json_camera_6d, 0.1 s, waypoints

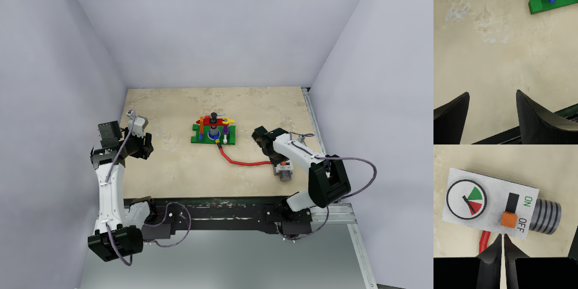R 294 75 950, 62 22 75, 25 85 -45, 0. L -295 12 848, 26 -26 93, 94 29 -18, 56. Camera 966, -1 -48 -88
{"right": {"position": [0.294, 0.075, 0.950], "rotation": [0.743, -0.473, -0.474, 0.254, 0.854, -0.454], "gripper": 0.000}, "left": {"position": [-0.295, 0.012, 0.848], "rotation": [0.227, -0.921, -0.316, 0.939, 0.293, -0.180], "gripper": 0.056}}

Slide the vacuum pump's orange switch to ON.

{"right": {"position": [0.300, 0.075, 0.947], "rotation": [0.736, -0.481, -0.477, 0.260, 0.851, -0.457], "gripper": 0.000}, "left": {"position": [-0.295, 0.012, 0.847], "rotation": [0.229, -0.921, -0.316, 0.940, 0.293, -0.172], "gripper": 0.056}}
